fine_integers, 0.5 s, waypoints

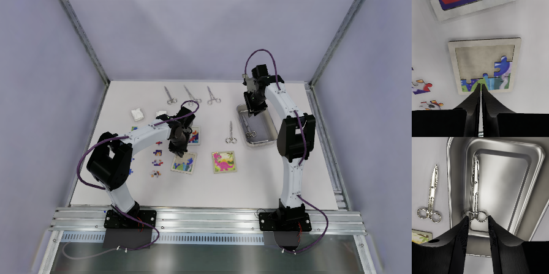R 466 -202 97, 31 15 -94, 32 -95 -4, 24. L 270 118 56, 21 -9 -97, -21 -98 5, 0. Camera -176 0 942, 52 1 -86, 2 -100 0
46551,-20212,9743,-29594,-4810,-5112,2383,27012,11817,5602,30348,-3158,3337,0

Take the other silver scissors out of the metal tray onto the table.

46580,-19957,8054,-29467,-4575,-4666,2408,27017,11818,5611,30347,-3159,3342,0
